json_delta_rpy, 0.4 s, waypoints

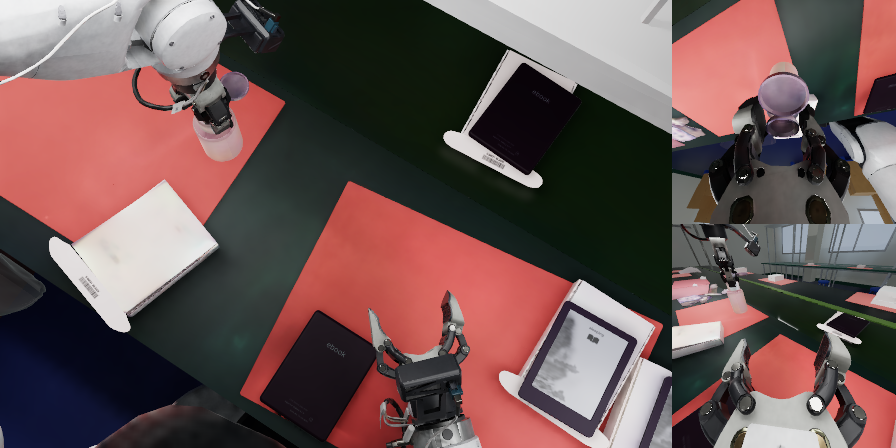R 361 -15 176, 71 70 5, 70 -71 0, 94. L 437 339 191, 0 1 -100, -32 -95 -1, 43. Camera 208 -2 1017, 22 14 -97, 53 -85 0

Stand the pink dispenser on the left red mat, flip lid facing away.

{"right": {"position": {"x": 0.1, "y": -0.3, "z": -0.4}, "rotation": {"roll": -0.1, "pitch": 0.1, "yaw": 0.0}, "grip": 0.79}, "left": {"position": {"x": -40.5, "y": 158.1, "z": -28.2}, "rotation": {"roll": -0.5, "pitch": 0.1, "yaw": 11.7}, "grip": 0.31}}
